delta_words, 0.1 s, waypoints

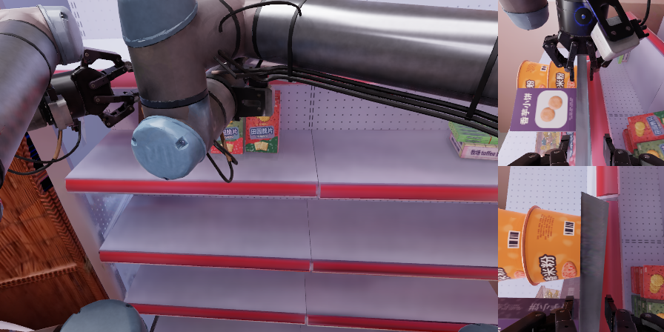R -19 176 604, 26 0 97, 0 100 0, 37. L -203 181 586, 82 0 58, 0 100 0, 39. Camera 790, -3 55 84, 100 5 0

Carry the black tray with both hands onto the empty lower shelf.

R right 4 away 4 tipaway 0 open 1 L down 1 tipaway 0 close 1
